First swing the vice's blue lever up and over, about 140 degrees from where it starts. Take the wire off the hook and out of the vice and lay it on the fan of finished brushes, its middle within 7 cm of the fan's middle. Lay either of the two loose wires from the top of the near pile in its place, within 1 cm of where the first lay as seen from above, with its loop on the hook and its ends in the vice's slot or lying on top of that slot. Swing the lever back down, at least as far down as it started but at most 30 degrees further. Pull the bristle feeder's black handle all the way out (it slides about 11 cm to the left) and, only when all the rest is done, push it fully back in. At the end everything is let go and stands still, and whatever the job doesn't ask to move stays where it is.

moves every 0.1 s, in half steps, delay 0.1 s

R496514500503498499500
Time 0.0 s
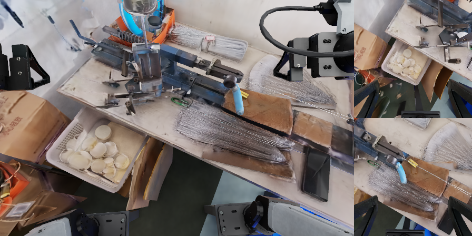C563 R568560313495588547600502507098 L426562299498589545600498509098

R492528499504498495500
R481554499511494489485
R472568493517494485485
R468596489519494479479
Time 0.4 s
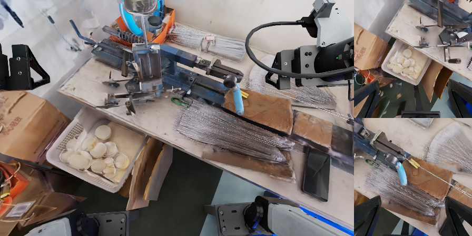C563 R564569314496586550599498512084 L426562299498589545600498509098

R466614489520494476485
R471624491518496475481
R477622493517498474487
R489604506513500477488
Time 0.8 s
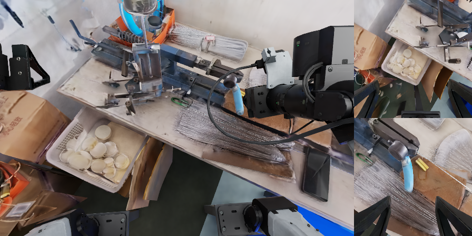C563 R556591314500580560597485519057 L426562299498589545600498509098

R499588514512502481494
R508568529510504487500
R511564537502504490500
R511554539498502493500
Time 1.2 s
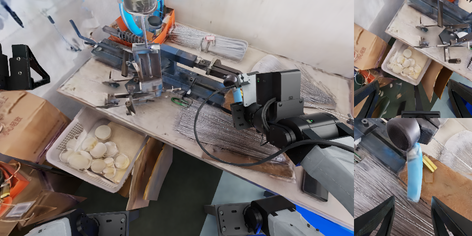C563 R555605318505576565596478518051 L426562299498589545600498509098

R509544536
R511530526
R510522519
R508510512501500498492
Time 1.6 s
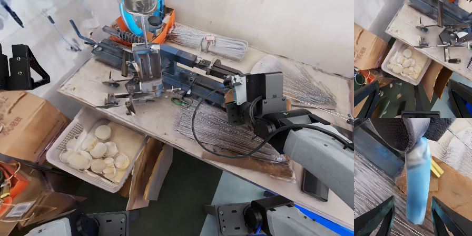C563 R555611323507577564596477517051 L426562299498589545600498509098

R506504507501500498492
R505500504503500499472
R503498503503500499476
R503498503503498499489
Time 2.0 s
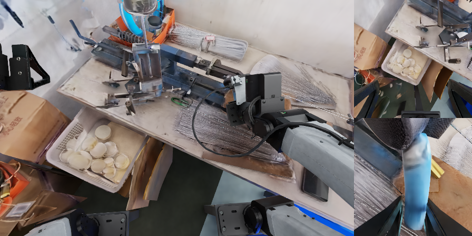C563 R556612323508576564596476516024 L426562299498589545600498509098

R499498504500498500495
R499498502501498498495
R499498502501498498495
R504492501499496491505
R508486501498494482500
R516470498496488460500
R526454495494484439500
R527432496492474417500
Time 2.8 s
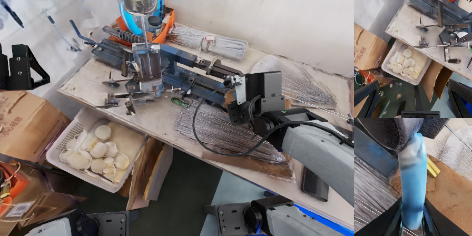C563 R558610323515577562593467518025 L426562299498589545600498509098

R527418498489468403500
R514408503483460396500
R505402509477456394500
R487406516469454398500
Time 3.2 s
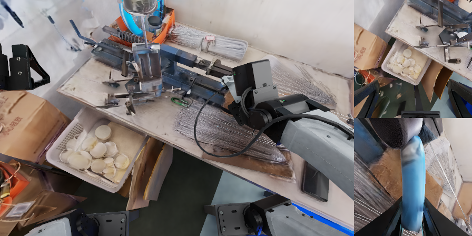C563 R561598322541569560565432533025 L426562299498589545600498509098

R472410521464452400500
R457420528458452404500
R444428532452452408500
R435444534444454413500
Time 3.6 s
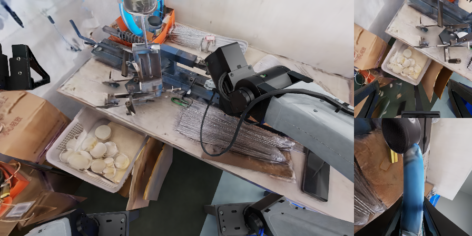C563 R555585325561555557517420558024 L426562299498589545600498509098

R428460536441458416500
R431478533441466425500
R436490531446472436500
R450498523460480454500
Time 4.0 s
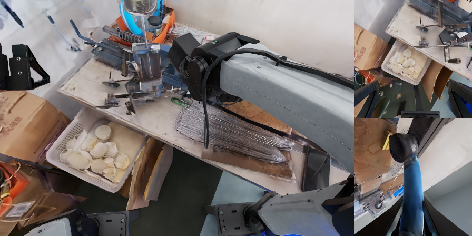C563 R544580330572544554475443579024 L426562299498589545600498509098

R461504517469486469500
R475506509481492482500
R483508506488496491500
R488506504493498497500
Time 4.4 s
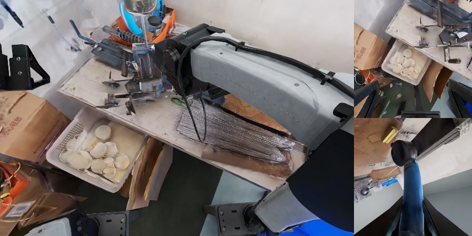C563 R541580332575540553465456583024 L426562299498589545600498509098

R488506502494498498500
R488506502
R488506502
R491506501
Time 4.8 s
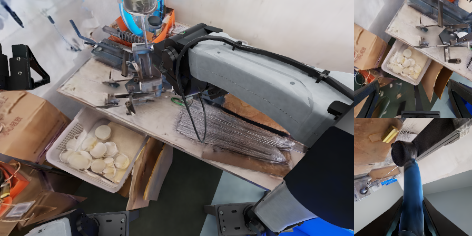C563 R540581332575540553464458583024 L426562299498589545600498509098

R493506502
R494506500
R496504500
R496504499
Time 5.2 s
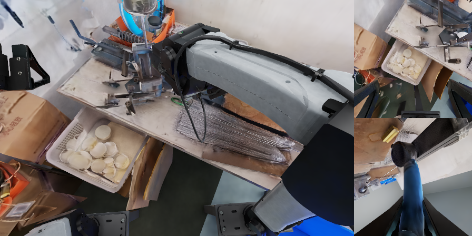C563 R540581332575539553463459583024 L426562299498589545600498509098

R496504499499500502527
R498504499501500503527
R505488498504502501515
R517470496507502498500
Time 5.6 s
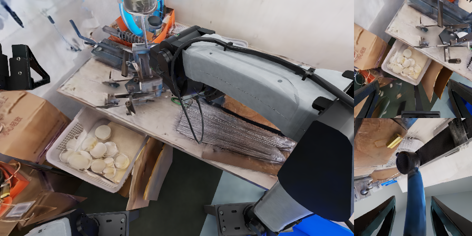C563 R538584332574543551463462585050 L426562299498589545600498509098

R527454491509508504500
R539438483512512509500
R547428478519524527500
R558422473527534541500
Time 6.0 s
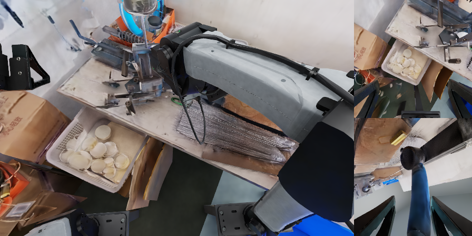C563 R541581329576545547467464587051 L426562299498589545600498509098

R557430471534546561500
R550446470537554575500
R540462470535560585500
R531474471531564590500
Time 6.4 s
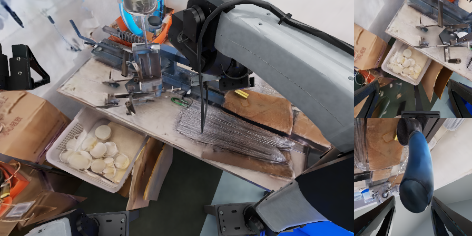C563 R549573327568564536504448586051 L426562299498589545600498509098

R522480477527564595500
R516482481525564596500
R524488488517558593480
R531492493510554588480
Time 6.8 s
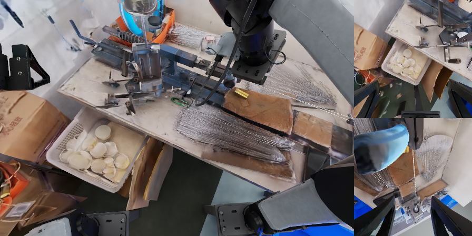C563 R556573325543588522554456571040 L426562299498589545600498509098

R550506498498536575491
R563516503493518562500
R584532501483488543500
R597546500476464529500
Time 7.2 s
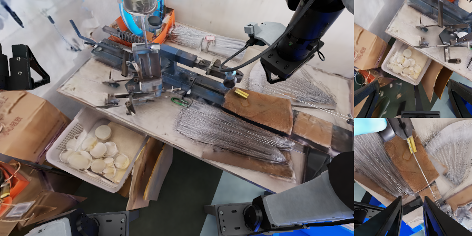C563 R567577324518598511578479559031 L426562299498589545600498509098

R605558496477440519500
R609560491481426516500
R594558485487426512500
R580564482489430511500
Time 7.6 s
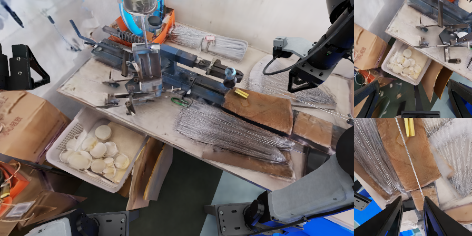C563 R587588324504600501562497578031 L426562299498589545600498509098

R552562484492446510500
R534558485495460507500
R516542487499474504500
R507532488499486504500
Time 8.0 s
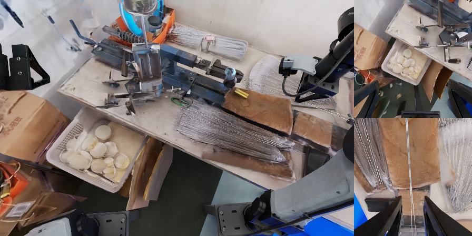C563 R593598324500600498543502590031 L426562299498589545600498509098

R507516488499494502500
R507506488
R509502488
R509500488
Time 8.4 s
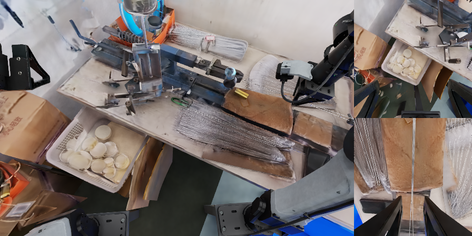C563 R592599324498600498539503592031 L426562299498589545600498509098

R509500488
R509500488
R507498492
R504494495
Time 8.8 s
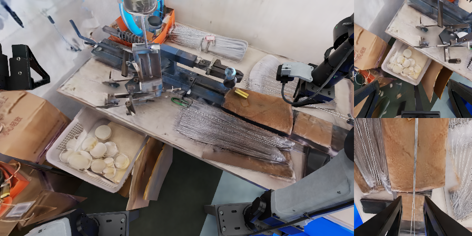C563 R593600323498600497540504592031 L426562299498589545600498509098

R501492496
R501490498
R501490498
R502492501
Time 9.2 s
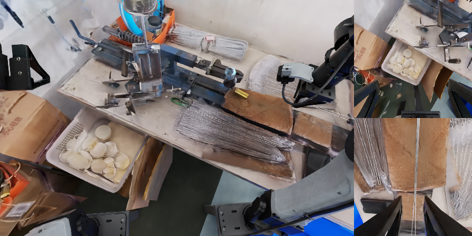C563 R593600322498600498540503592031 L426562299498589545600498509098

R502496501
hold
hold
R506500502498500499484
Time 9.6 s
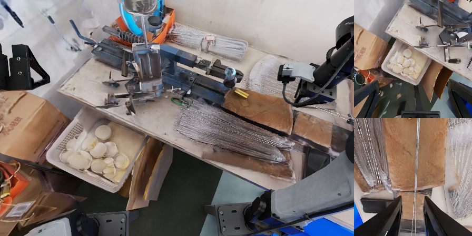C563 R593600322498600498540503592031 L426562299498589545600498509098

R510502502498500499484
R510500502498500499477
R507500503500500500484
R504500506501500498493
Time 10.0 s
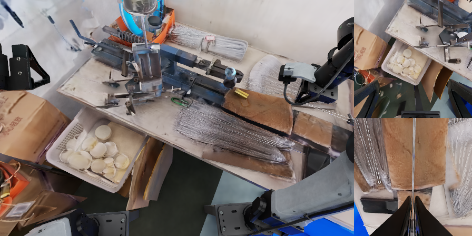C563 R594600322498600498541502591007 L426562299498589545600498509098

R504502506498500499493
R505496504500500500493
R505490504
R504480506501498503493
R502470507
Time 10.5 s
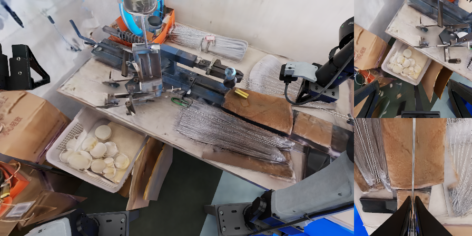C563 R595598322499600499541502591007 L426562299498589545600498509098

R505464515505500504493
R509466525508502507493
R521480549513504505493
R530494570518504503493
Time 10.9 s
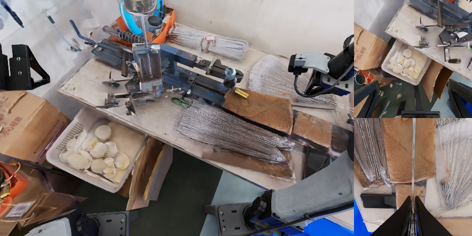C563 R597590325499600505541496591007 L426562299498589545600498509098

R539518593521506502493
R549532610524506499493
R552556613519506501493
R550572608514506503493
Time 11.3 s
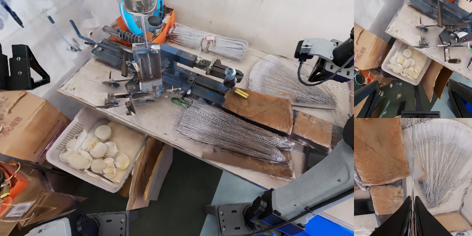C563 R605592341503598519542481589007 L426562299498589545600498509098

R547588605509506504493
R545594604507506505493
R540596595506506507493
R538594590506506507493
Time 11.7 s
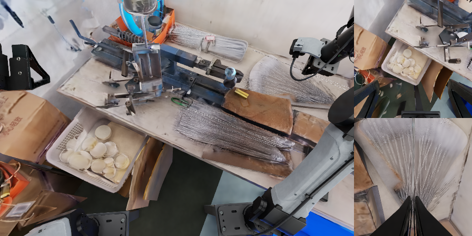C563 R614605358504597525543476587007 L426562299498589545600498509098

R530590572504506506493
R523586561504506506493
R512576541502504505493
R505568530500504504493
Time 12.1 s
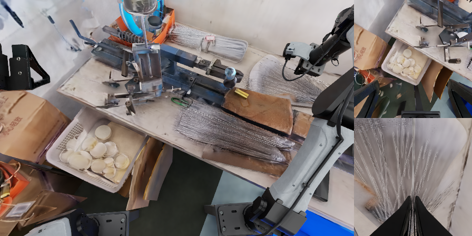C563 R619617368504596527544474586007 L426562299498589545600498509098

R502554518500504506493
R499546513498504506493
R498538510498504506493
R496532509498504506493
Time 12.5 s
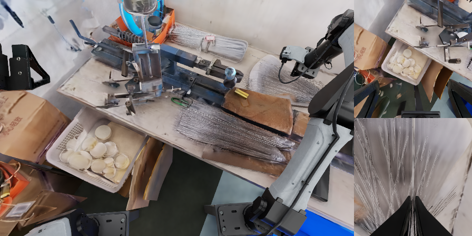C563 R619621369504596527544474586007 L426562299498589545600498509098

R496526509
R496524509
R495526507
R496528505498502506493
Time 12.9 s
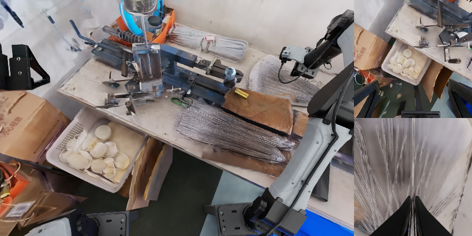C563 R620622370504596527545474585007 L426562299498589545600498509098

R494524504
R496514505
R497502503
R497496501
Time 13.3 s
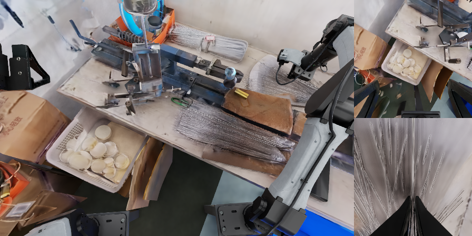C563 R619625370502597526546476585007 L426562299498589545600498509098

R497496501
R497496501
R500496500
hold
hold
R500496500
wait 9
R500498500500500500514
R500498500500500500507
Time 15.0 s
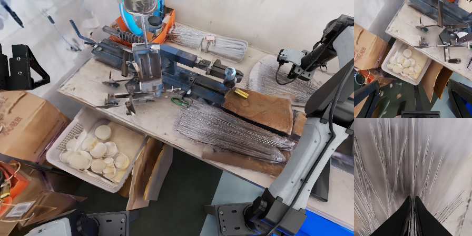C563 R619625370502597526546476585010 L426562299498589545600498509098

R498492499
R499486497
R497474490
R495460485
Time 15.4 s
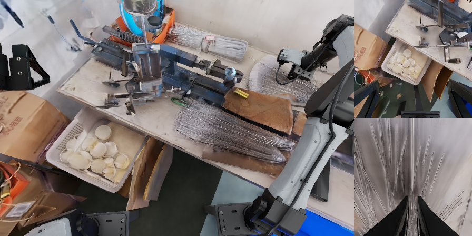C563 R619625370501597526546476585014 L426562299498589545600498509098

R481444467500498500509
R467432448496498499509
R445432422492494499505
R433440407490494498500
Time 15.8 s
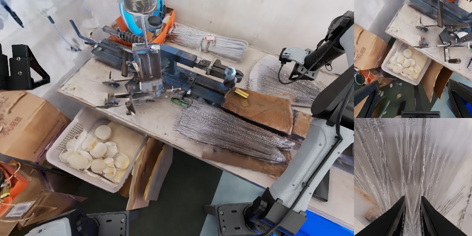C563 R615618362500597523547479586022 L426562299498589545600498509098

R422454398488492497500
R416462396486490497500
R419474390484490496500
R419482389483492495500
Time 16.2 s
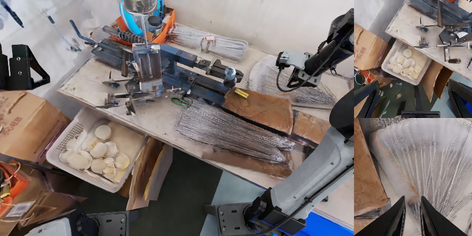C563 R601610345498599516543486589023 L426562299498589545600498509098

R419490384483492495500
R420494382483492495500
R420498380482494497500
R420500380480496496500
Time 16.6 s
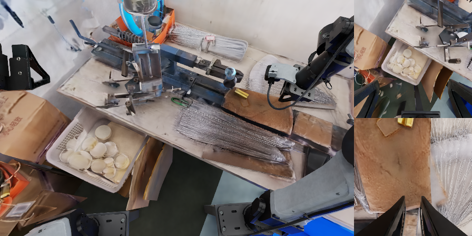C563 R586608327497599510536492593023 L426562299498589545600498509098

R420512382480496496500
R420522387483498495500
R432538400484500496500
R443550415486502497500
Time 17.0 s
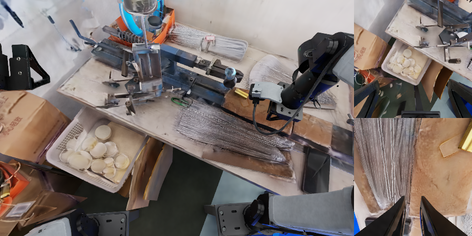C563 R573609312497600503532499595023 L426562299498589545600498509098

R464558439487504495500
R479558460491504494500
R494546476493504495500
R501534481493504495500
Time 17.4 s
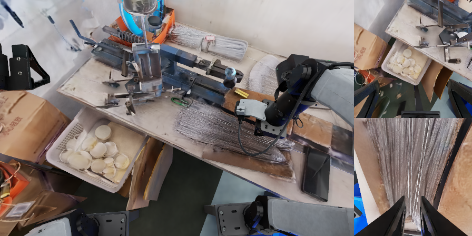C563 R566617303497600498532503595023 L426562299498589545600498509098

R503522486496502494500
R504518484495502496500
R504516484495502496500
R503512486495502496500
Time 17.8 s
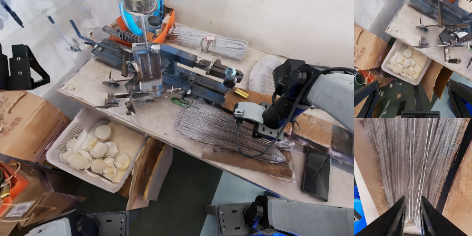C563 R566619303497600498532503595023 L426562299498589545600498509098

R503512486495502496500
R503512486495500496500
R504510491
R502504494
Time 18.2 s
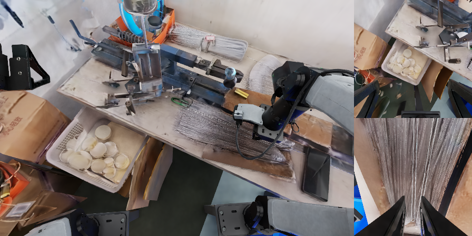C563 R567620301498600496533504594023 L426562299498589545600498509098

hold
hold
hold
hold
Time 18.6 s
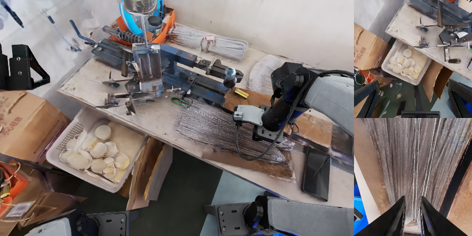C563 R567620301499600496533504594023 L426562299498589545600498509098

hold
R497508501
R497514501
R496524500
R496530500
R496530500497502501500
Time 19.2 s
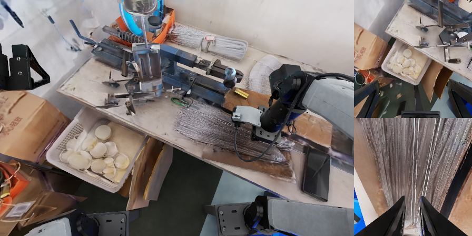C563 R566623302499600498532502595023 L426562299498589545600498509098

R496530499
R497522497494502500500
R498516495494502500500
R498512495
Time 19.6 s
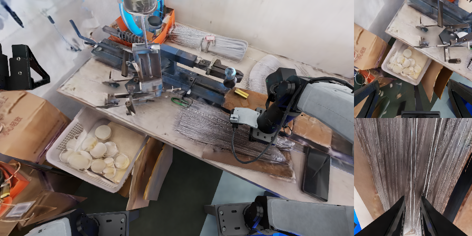C563 R566625302500600499533502594023 L426562299498589545600498509098

R498512495
R498512495
R498512495
R498512495
R498512495
R498512495495500502477
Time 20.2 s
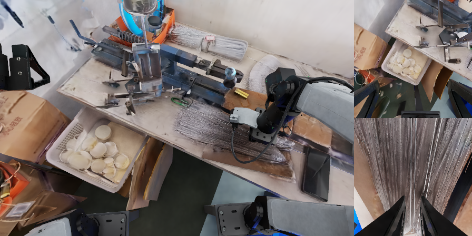C563 R566625302500600498534502594023 L426562299498589545600498509098

R498512495495500502477
R496508494495500502494
R498506495495500502494
R496504494495500502494
R498504495
R497504497
R497504497
R497504497
R497504497
R497504497
R497504497
R497504497
R497498497
R497492497
R501476496
R509462495
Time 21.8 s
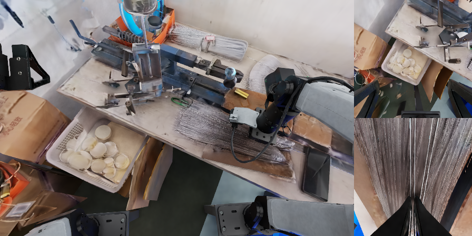C563 R566625301500600496534504594007 L426562299498589545600498509098

R531440497
R554420500512498503494
R585408491516496504494
R604404483517492505494
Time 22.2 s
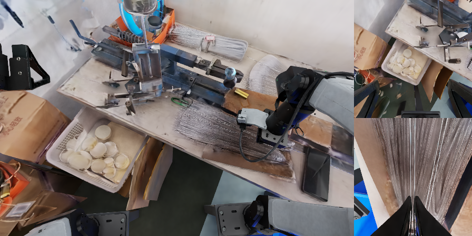C563 R572619297498600492537508592007 L426562299498589545600498509098

R611406479517488505494
R612408478516484504494
R608410500516482504494
R601414521514482503494
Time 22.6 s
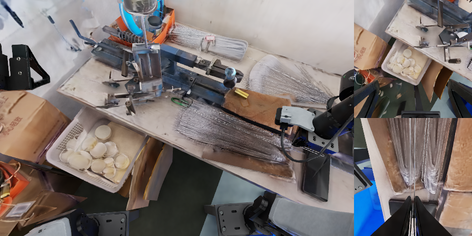C563 R593604291496600496540506591007 L426562299498589545600498509098

R586430560512484503494
R572436584510486502494
R554450599509490504494
R544464601507494503494
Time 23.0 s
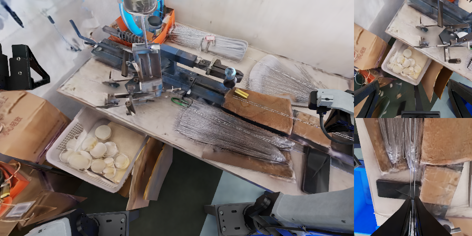C563 R606594302495600498536504593007 L426562299498589545600498509098

R523480582507496503494
R509490564508498501494
R499492536506500502494
R496492522506502502494
